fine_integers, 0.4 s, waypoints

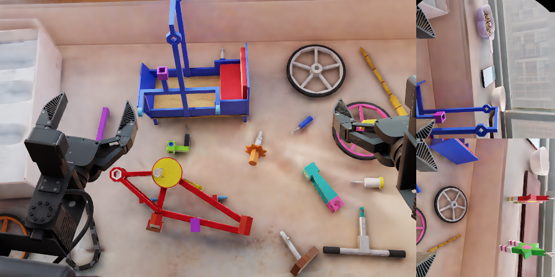R 476 -230 210, 80 12 -59, 14 -99 0, 108. L 479 230 222, 96 -13 -25, -14 -99 -3, 108. Camera 159 0 909, 32 6 -94, 2 -100 -6
47566,-22956,21007,-27386,-1945,-13849,10800,47876,23009,22212,24287,-1959,18849,10800

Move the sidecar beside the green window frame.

47566,-22956,21007,-27386,-1945,-13849,10800,47848,20448,19888,23152,-7261,20863,6179
